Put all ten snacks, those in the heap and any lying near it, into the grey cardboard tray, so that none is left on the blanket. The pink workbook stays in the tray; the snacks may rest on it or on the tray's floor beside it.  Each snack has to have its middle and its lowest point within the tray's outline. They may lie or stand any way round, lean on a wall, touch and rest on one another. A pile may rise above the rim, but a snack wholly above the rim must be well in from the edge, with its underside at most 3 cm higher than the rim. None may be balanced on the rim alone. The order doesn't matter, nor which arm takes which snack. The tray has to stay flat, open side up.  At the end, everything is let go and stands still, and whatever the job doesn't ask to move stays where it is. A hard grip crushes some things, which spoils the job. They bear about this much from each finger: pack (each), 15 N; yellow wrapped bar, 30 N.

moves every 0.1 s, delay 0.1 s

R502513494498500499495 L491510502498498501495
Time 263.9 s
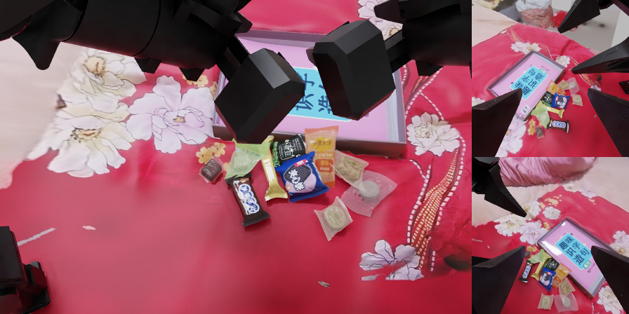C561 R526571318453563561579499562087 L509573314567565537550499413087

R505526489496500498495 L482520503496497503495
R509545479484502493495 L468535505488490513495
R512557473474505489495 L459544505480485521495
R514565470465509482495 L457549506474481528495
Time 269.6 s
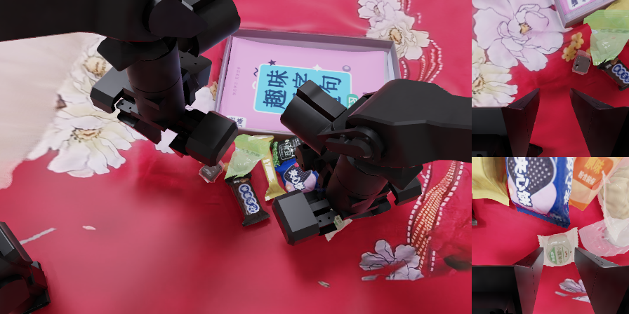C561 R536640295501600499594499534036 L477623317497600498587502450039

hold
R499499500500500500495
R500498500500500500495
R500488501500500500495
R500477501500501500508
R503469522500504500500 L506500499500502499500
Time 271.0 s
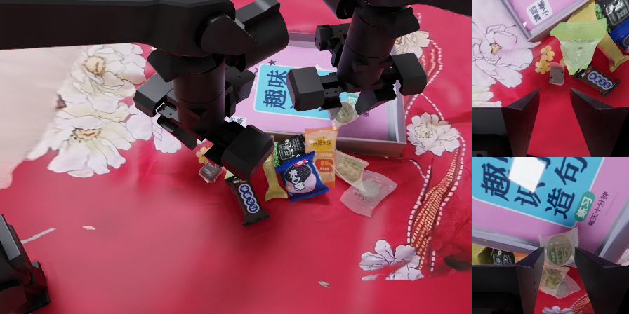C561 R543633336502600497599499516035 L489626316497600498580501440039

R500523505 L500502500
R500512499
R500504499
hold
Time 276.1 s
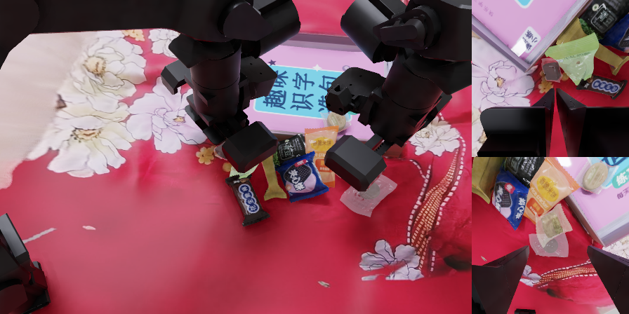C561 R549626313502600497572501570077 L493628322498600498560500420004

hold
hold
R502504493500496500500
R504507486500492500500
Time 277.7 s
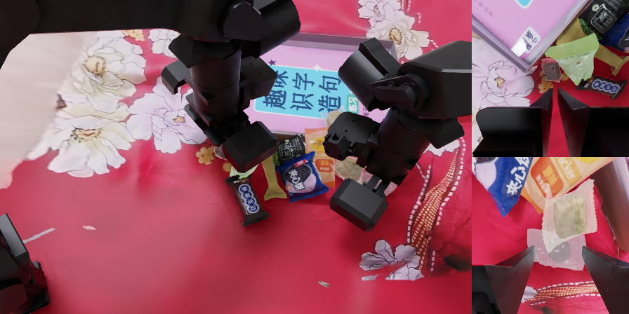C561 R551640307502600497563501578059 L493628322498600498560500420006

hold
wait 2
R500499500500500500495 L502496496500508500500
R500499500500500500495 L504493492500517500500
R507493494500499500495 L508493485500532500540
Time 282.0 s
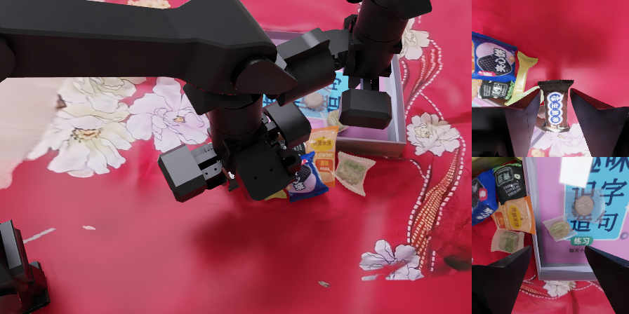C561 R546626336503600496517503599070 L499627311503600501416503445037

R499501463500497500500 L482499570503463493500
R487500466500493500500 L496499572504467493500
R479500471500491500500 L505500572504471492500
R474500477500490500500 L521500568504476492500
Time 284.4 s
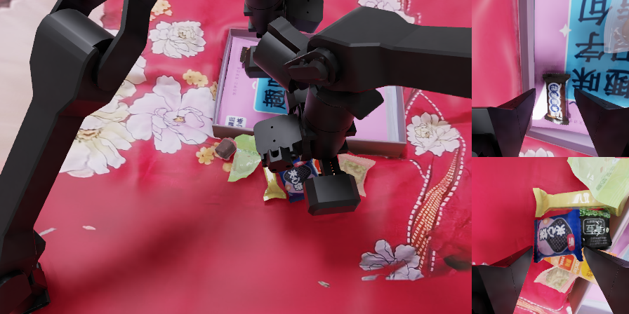C561 R529634312502600499490501600064 L517633376519595523492525404050

R500506499499500500495 L500495500
R501506498499500499495
R502505497498500499495
R502505497498500499495
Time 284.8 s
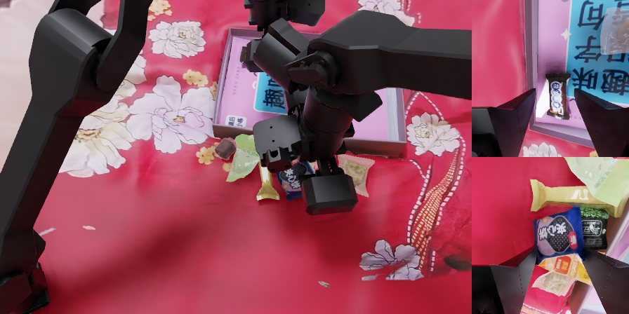C561 R528636312502600499491501600055 L517630376520595523492525404050

hold
hold
hold
hold
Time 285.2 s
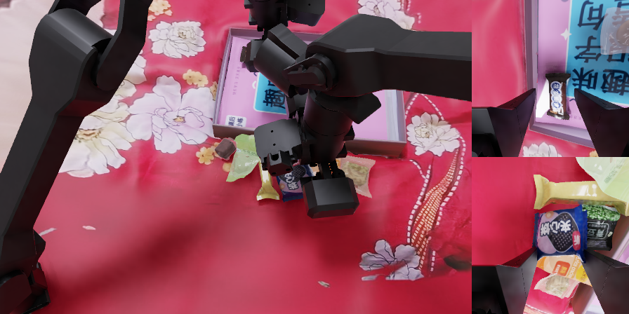C561 R529637312503600497491503600051 L517630376520595523492525404050

R500499500500500500495 L491495494498492499500
R500499500500500499495 L483491487495485497500
R500488500500500500495 L467494476490469495500
R500478500501500500508 L455498468487458494500
R514469511502505501500 L451501457485452494500
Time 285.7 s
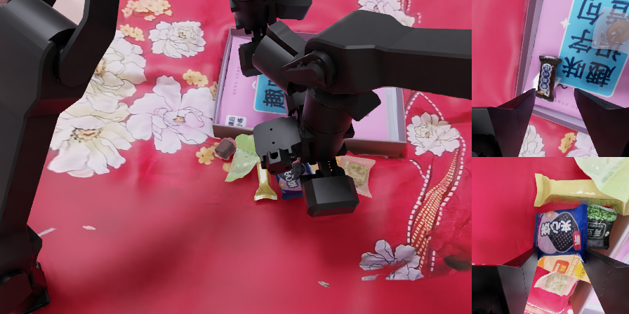C561 R529634312503600498490503600050 L508627369517596521521517404050

R529467521501511501500 L453501452486451495500
R543479534502517501500 L466500443487454496500
R549493541503520501500 L477501437487457497500
R547500549503519501500 L500500435488463499500
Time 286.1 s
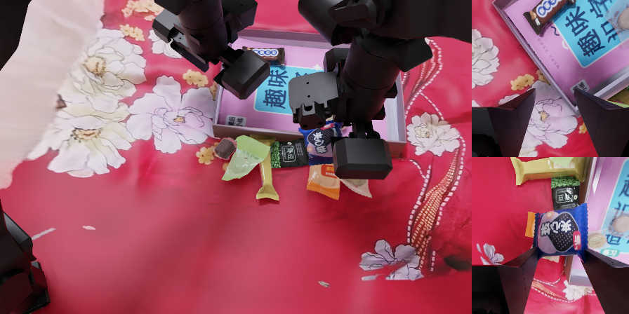C561 R541624321501600499507501600050 L492626349510599513578500437050

R542499554503517501500 L515501437489467500500
R533499559503514501500 L532500443491471501500
R527499562503511501500 L540500448492471503500
R518501564503507501500 L542500457494474504500
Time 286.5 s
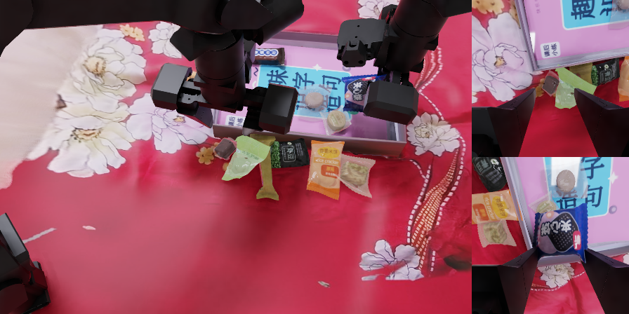C561 R557625343500600503530497595050 L500626325504600504598497478050

R512503565503505500500 L539501463495477504500
R506517547502503500500 L527504476497483503500
R503530529501502500500 L518506484498488503500
R501529513 L508505493499494502500
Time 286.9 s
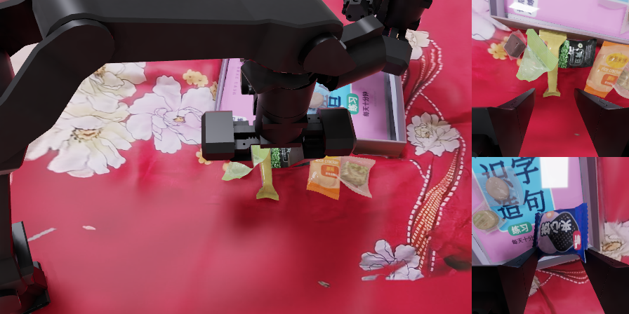C561 R561630365500600506536495593050 L513627312497600500600503507050

R500522505 L503501498
R500510500
R500504500
hold
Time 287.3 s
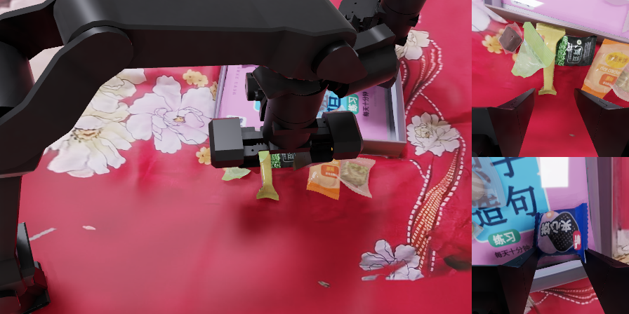C561 R561638366500600506536495593050 L515627311496600499599504510050

hold
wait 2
R500500500501500500514 L497509499500503500500
R500500500500500500513 L494518496499505499500
R500499500500500500507 L495526497499504500500
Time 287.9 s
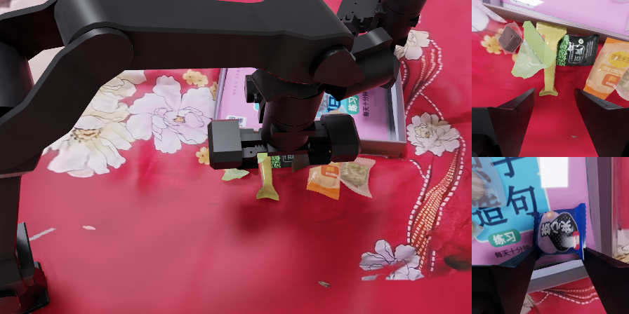C561 R561638367500600506536494593061 L514630311496600499600504508050

R500496500 L498527498
R500498500 L500520500500500500495
L500513500500500500495
L500505500500500500495
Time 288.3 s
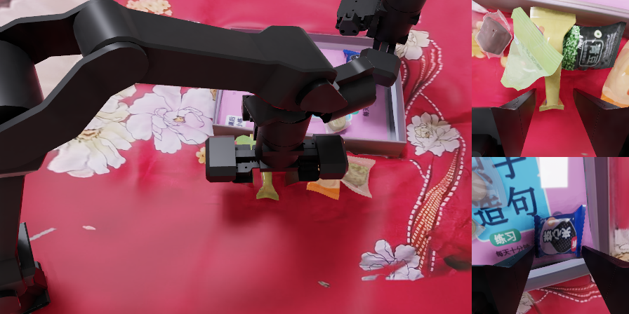C561 R561637367500600506536494593062 L513639310496600499600504505045

L499504499500500500495
L500501499500500500495
L500500499500500500495
L500499500500500500495
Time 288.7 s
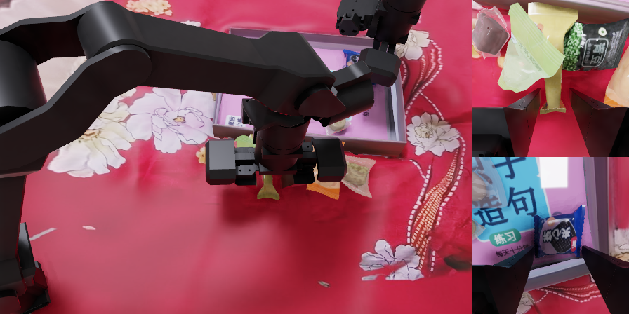C561 R561637367500600506536494593062 L513640310496600499600504505037

L500501500500500500495
L500498492500508500495
L500495484500517500495
R501486497500502500500 L500478476500527500495
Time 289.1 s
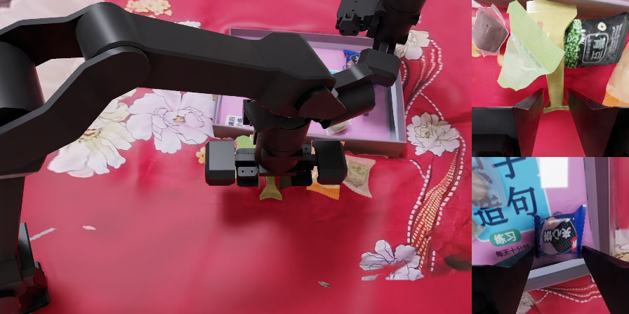C561 R561637367500600506536494593062 L513639308496600499600504499029

R502474495500504501500 L500461472500532500495
R507474475499521502500 L498451497500529500495
R512481454498538503500 L495450524500523500495
R512493440497548504500 L492469548500524500508
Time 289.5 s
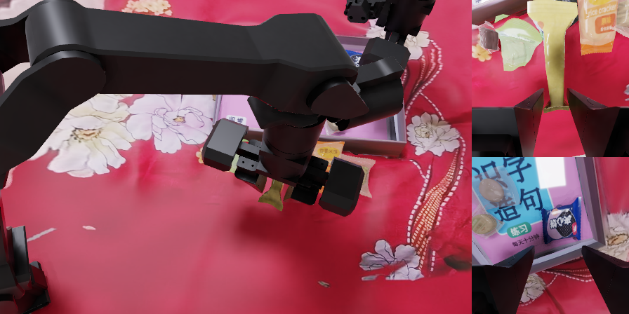C561 R563629360500600505553496585062 L513624304496600499592503460028

R508497438497549504500 L491488555500530500500
R497499438497545503500 L491500559500533500500
R488500439497542502500 L491500560500534500500
R475500444497537502500 L491500560500534500500
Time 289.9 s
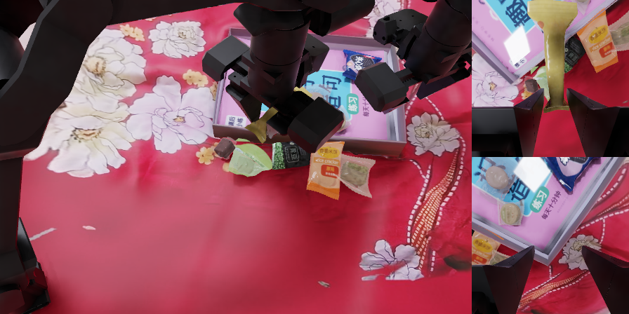C561 R564627335500600502594499535062 L510619326497600498568500427028

R467500449498532501500 L491500559500535500500
R457500458498528501500 L491513555501534500500
R452500464498527501500 L492526552501532499500
R454502472498523500500 L496541532500520500500
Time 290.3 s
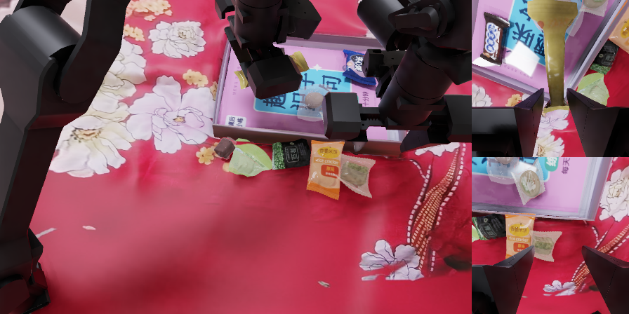C561 R550626316501600500600499492062 L506622348498600498527498404028

R459504476498520499500 L499547514500509500500
R474510486499512499500 L500539501
R486516493499506500500 L500527501
R496511499 L500512501
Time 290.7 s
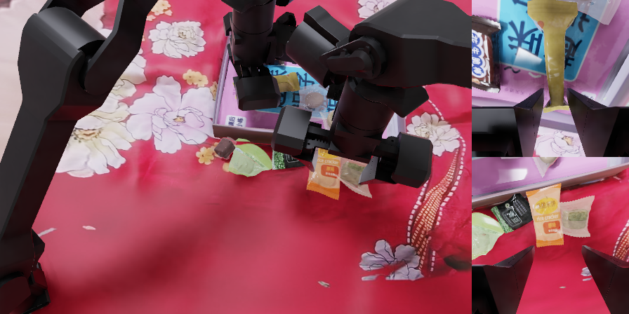C561 R536629308502600498595497469062 L505638354498600498515498401028

R499504499 L500504501
hold
hold
hold
